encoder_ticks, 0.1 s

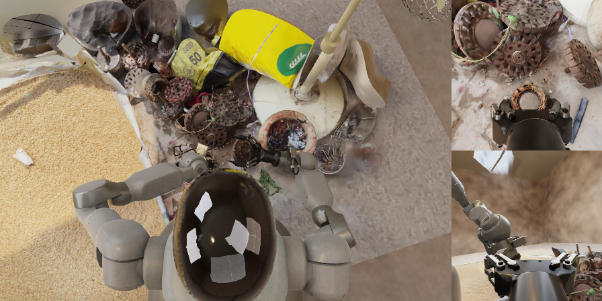R joints -44 71 2 48 41 30 -84, 411 2 280, 10 97 20, 99 -8 -9, 97. L joints 30 -55 46 -86 -84 31 -43, 423 99 70, 35 -10 -93, -30 -95 -1, 77. Camera -4 -2 1552, 31 2 -95, 5 -100 0
1553,2855,2076,2598,2512,2392,1093,97,2390,1418,2566,1070,1092,2396,1563,77

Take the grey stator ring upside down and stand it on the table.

1553,2855,2076,2598,2512,2392,1093,97,2375,1429,2572,1037,1082,2393,1551,36
